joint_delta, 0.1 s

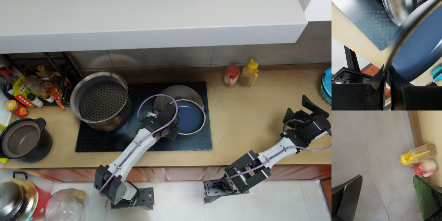R joints -66 78 58 0 -30 90, 270 -556 290, 78 -54 -31, -14 32 -94, 86. L joints -42 85 80 -61 -5 -98, 244 -19 210, 35 -21 -91, 76 -50 41, 5. Camera -127 23 1152, 46 0 -89, -11 -99 -5

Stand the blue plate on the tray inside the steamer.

R500500500500500500501 L544447566473504516495
